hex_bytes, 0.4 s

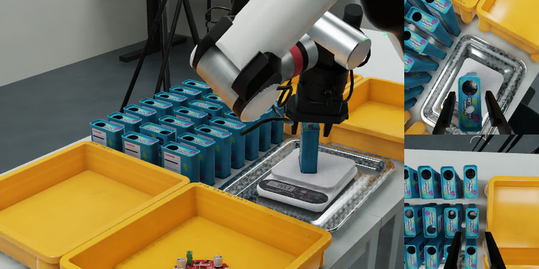R 81 519 1538, -31 93 22, 59 0 80, 40. L 221 544 1252, 4 79 61, 100 1 -7, 49. Camera 668, 0 41 91, 100 0 0

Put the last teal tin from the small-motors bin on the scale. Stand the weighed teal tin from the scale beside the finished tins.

80080080080080080030A8F07F96C77F23FC7FD000
